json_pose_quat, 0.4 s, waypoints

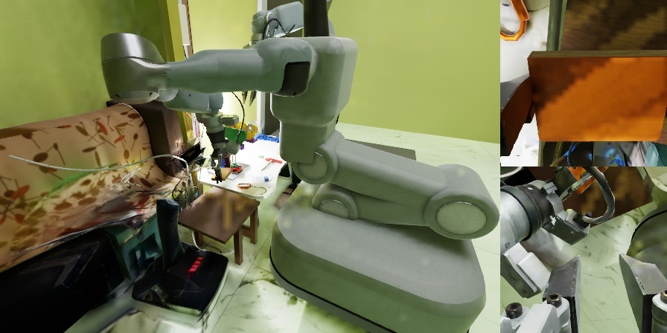R 230 13 368, -5 51 -86, -50 -76 -42, 27. L 264 138 105, -10 -8 -99, -18 98 -6, 79. Camera -223 800 567, 44 -77 -46, -87 -49 -1
{"right": {"position": [0.230, 0.013, 0.368], "rotation": [0.248, -0.933, 0.244, 0.090], "gripper": 0.027}, "left": {"position": [0.264, 0.138, 0.105], "rotation": [0.053, 0.089, -0.994, 0.033], "gripper": 0.079}}

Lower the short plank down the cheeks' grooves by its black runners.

{"right": {"position": [0.229, 0.013, 0.367], "rotation": [0.247, -0.934, 0.243, 0.091]}, "left": {"position": [0.217, 0.102, 0.207], "rotation": [0.212, 0.216, -0.946, 0.114], "gripper": 0.038}}
